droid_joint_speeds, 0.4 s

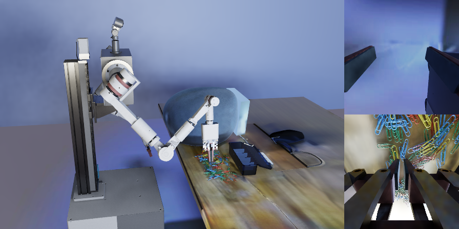R joints 134 -69 -99 -94 17 133 -86, 510 -419 41, 2 -15 -99, 100 2 2, 7. L joints -51 -81 103 -105 8 48 -20, 284 432 -336, 30 0 -95, 1 -100 0, 78. Torso joints 476. Base. Camera 26 -1959 873, 17 92 -34, 98 -18 0

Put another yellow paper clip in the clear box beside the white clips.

[-0.03, 0.05, -0.06, -0.07, 0.08, -0.02, -0.17, 0.93, 0.00, 0.00, 0.00, 0.00, 0.00, 0.00, 0.00, 0.00, 0.000, 0.000, 0.000, 0.000]
